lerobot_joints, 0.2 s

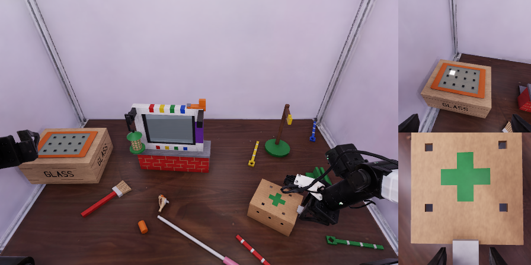R joints 10 64 36 -46 -19 -47, 203 -309 76, 21 37 -90, 86 -50 0, 45. L joints -1 33 50 -38 -11 -6, 238 430 311, 92 18 -35, 20 -98 3, 94. Camera -158 -20 663, 77 2 -64, 2 -100 -1
{"right_j1.pos": 10.5, "right_j2.pos": 64.1, "right_j3.pos": 36.3, "right_j4.pos": -45.5, "right_j5.pos": -19.3, "right_j6.pos": -46.9, "right_grip.pos": 48, "left_j1.pos": -0.6, "left_j2.pos": 33.1, "left_j3.pos": 50.2, "left_j4.pos": -38.3, "left_j5.pos": -10.8, "left_j6.pos": -6.1, "left_grip.pos": 100}

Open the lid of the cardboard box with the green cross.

{"right_j1.pos": 10.5, "right_j2.pos": 64.4, "right_j3.pos": 35.3, "right_j4.pos": -44.3, "right_j5.pos": -18.8, "right_j6.pos": -46.2, "right_grip.pos": 47, "left_j1.pos": -0.6, "left_j2.pos": 33.1, "left_j3.pos": 50.2, "left_j4.pos": -38.3, "left_j5.pos": -10.8, "left_j6.pos": -6.1, "left_grip.pos": 100}
